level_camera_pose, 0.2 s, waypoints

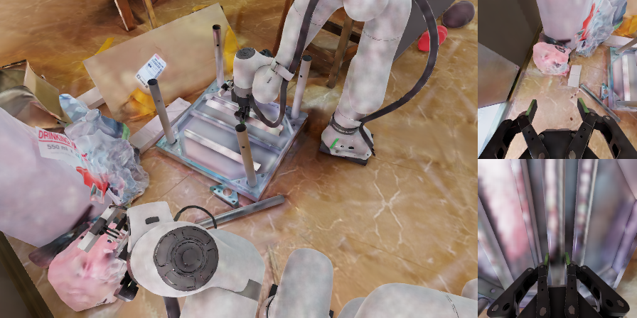R 25 961 841, 0 100 -1, 50 1 86, 32. L -210 612 146, -46 87 20, 40 0 92, 85. Camera 1024, 0 84 54, 100 0 0
R506740460500600499550501586032 L447653287454587520540500592085

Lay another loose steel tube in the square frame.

R502745462499600500550501586000
